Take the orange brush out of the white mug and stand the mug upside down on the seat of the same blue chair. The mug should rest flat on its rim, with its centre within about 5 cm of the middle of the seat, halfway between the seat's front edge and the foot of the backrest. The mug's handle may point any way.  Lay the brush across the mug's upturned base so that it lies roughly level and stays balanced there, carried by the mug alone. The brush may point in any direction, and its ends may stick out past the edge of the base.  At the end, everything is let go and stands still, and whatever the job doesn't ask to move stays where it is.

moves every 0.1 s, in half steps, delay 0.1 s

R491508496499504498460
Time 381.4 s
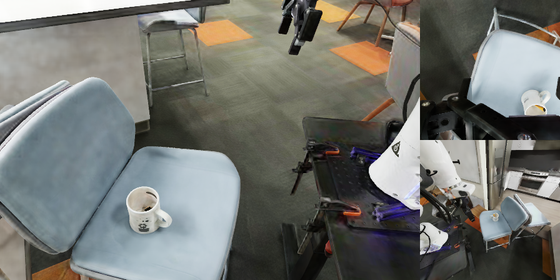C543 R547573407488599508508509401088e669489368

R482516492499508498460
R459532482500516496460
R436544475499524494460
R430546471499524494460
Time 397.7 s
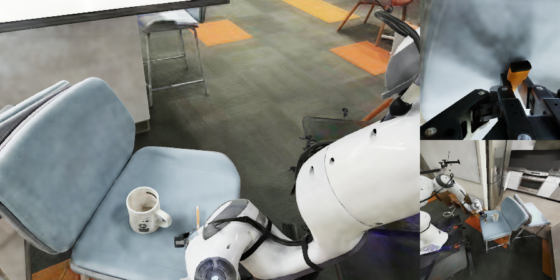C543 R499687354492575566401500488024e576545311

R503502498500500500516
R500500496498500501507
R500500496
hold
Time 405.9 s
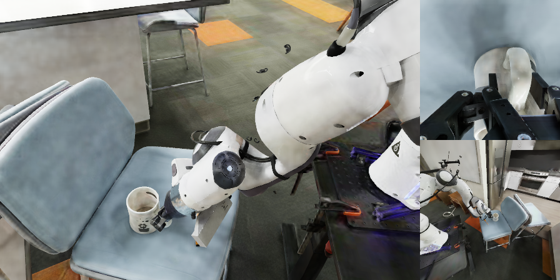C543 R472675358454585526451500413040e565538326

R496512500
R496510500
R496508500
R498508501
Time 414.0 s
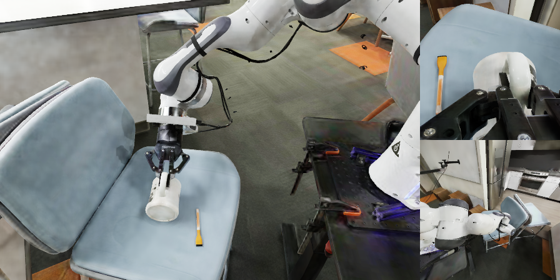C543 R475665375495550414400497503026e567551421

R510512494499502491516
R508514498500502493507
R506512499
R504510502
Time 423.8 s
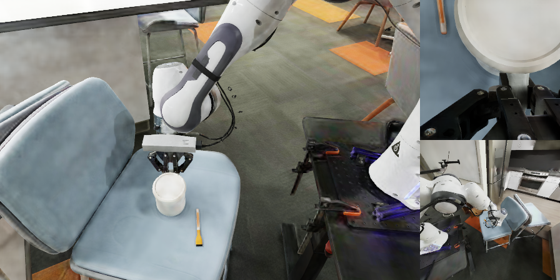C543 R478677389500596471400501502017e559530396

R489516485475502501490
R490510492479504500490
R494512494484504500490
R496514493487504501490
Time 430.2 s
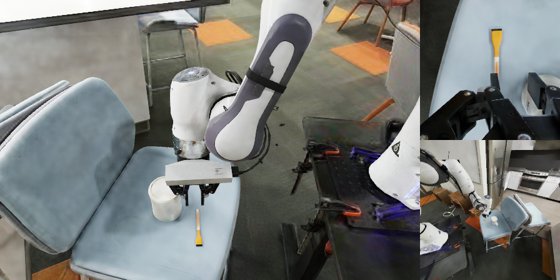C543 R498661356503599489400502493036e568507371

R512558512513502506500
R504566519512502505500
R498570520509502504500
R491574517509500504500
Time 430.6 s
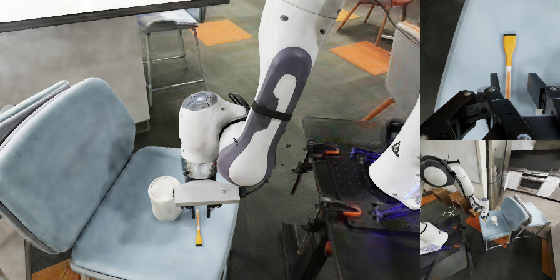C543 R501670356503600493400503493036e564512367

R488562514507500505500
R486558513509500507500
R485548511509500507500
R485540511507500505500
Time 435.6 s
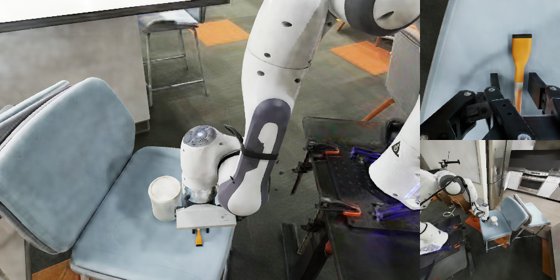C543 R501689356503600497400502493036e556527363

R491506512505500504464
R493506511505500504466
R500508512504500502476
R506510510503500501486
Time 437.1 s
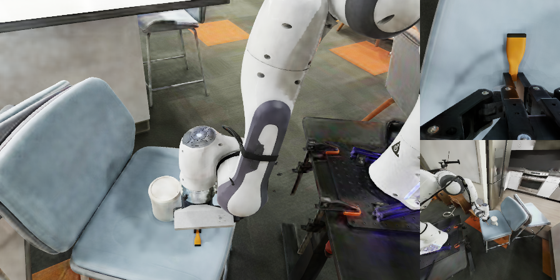C543 R499689356500600498400500492010e556527363

R512368509
R513330502
R520352498
R517344502
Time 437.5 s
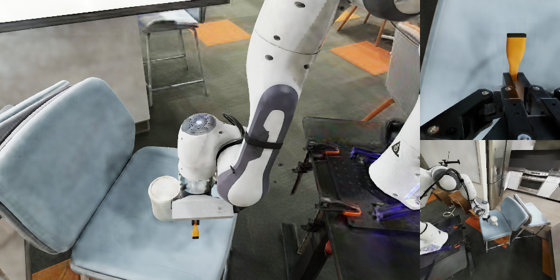C543 R497676358499600499400499492010e561518362

R514344508501502495490
R490370527
R469394539
R455420545
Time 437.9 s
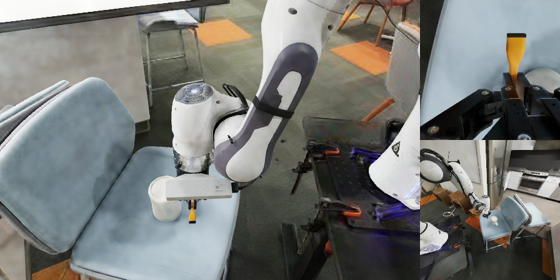C543 R494660360499600500400499493010e568508363

R442452551
R434474550
R433488548
R444496540
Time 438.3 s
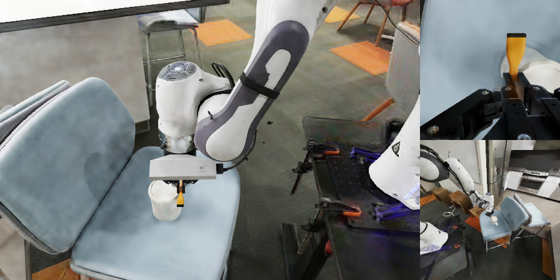C543 R486656367499600500400499495010e568508365

R454508529
R464514518
R470514513
R476512510
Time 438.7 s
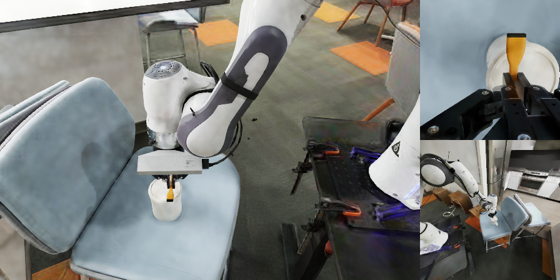C543 R480659372500600501400500495010e564513367

R480506509
R483500507
R487496505
R492496502
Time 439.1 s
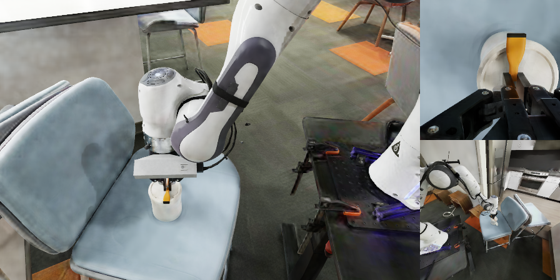C543 R477663373500600501400500495010e561517367

R494498501
R496498500
hold
hold
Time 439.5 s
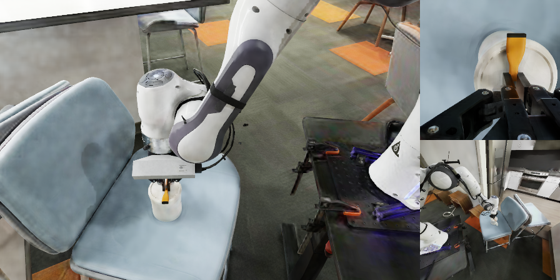C543 R476664373500600501400500495010e561518367

hold
hold
hold
hold
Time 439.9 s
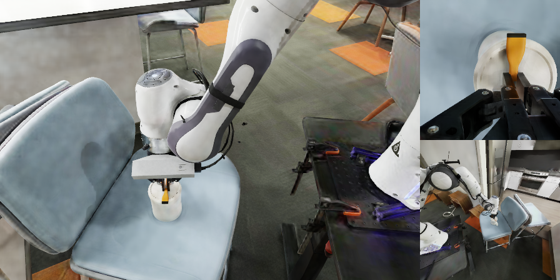C543 R476664373501600501400501493010e560518368

hold
R501496497
R502496496
R502496496
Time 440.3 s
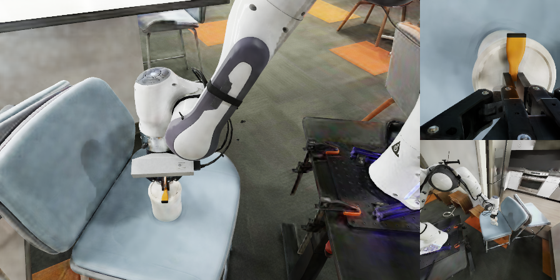C543 R476664374501600500400501493010e560518369

R502496496
R502496496
R502496496
R502496496500500500524
R502496496500500500524
R502496496500500500524
R502496496501500502515
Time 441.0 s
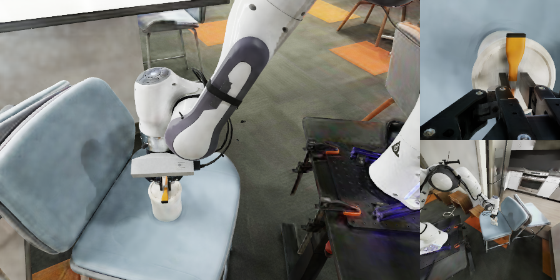C543 R476664374501600500400501493023e560518369

R503496498501500502506
R502496499
R502496499
R502496499
R502496499
R502496499
R502496499
R502496499
R502484499
R502472499
R504440500501500502540
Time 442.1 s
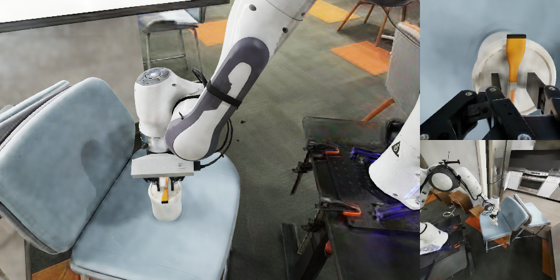C543 R476664373501600499400501493034e561517369

R506408503501500502540
R520376511502500499540
R536354518501500497540
R548358523500500496534
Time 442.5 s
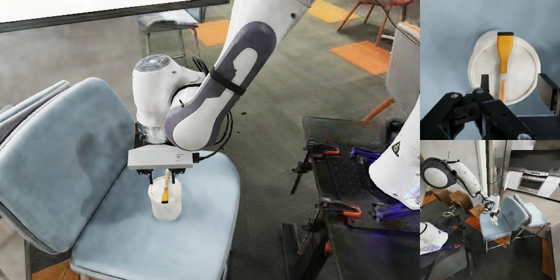C543 R475654373499600500400499493059e564513369

R554370524500500496525
R551402519501500495516
R544430516502500496507
R534460510
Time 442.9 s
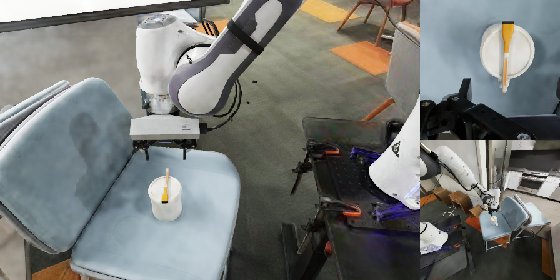C543 R478637376499600499400499494088e573502369

R526478508
R518488508
R512490509
R511490510
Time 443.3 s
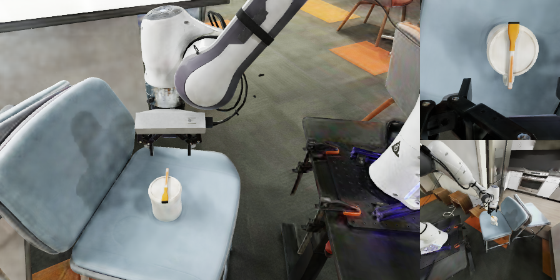C543 R481635376499600498400499494088e576499370

R509488511
R508488509
R508488509
R508488509
R506488510
R506488510
R508488509
R507488508
R507488508
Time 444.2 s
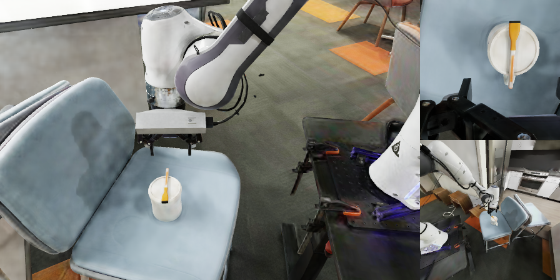C543 R481635376499600499400499494088e576499370

R507490508
R508490509
R508490509
R507490508
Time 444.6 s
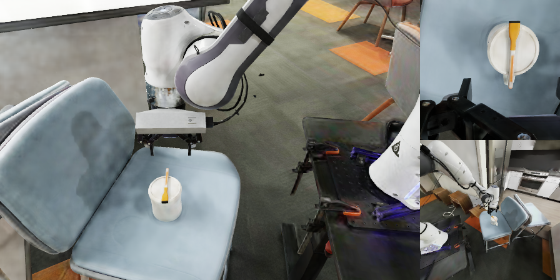C543 R481634376499600499400499494088e576499370

R509490507
R509490507
R507490508
R507490508
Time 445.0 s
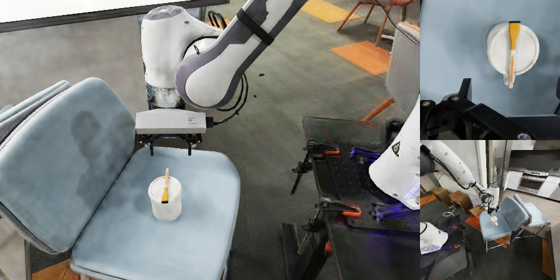C543 R481635376499600499400499494088e576499370

R507490508
R507490508
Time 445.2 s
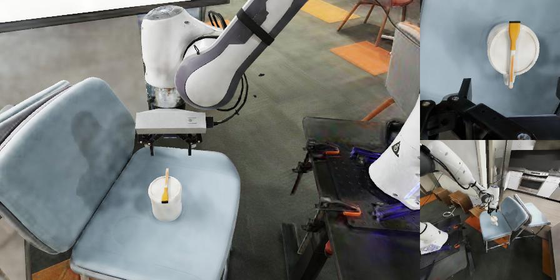C543 R481635376499600499400499494088e576499370

done
